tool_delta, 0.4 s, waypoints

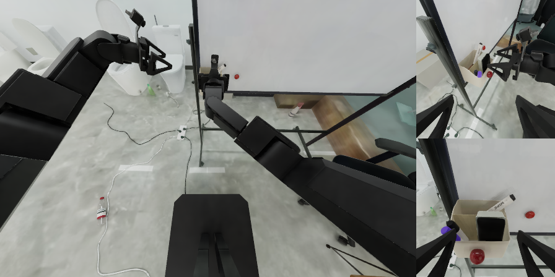R 27 328 522, 4 22 98, 100 0 -5, 82. L -160 233 474, 82 42 39, 43 1 -90, 85. Base. Camera 1337, 0 87 50, 100 0 0

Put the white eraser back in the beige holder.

R501498480500502498499 L500500500500500500499 B500500500
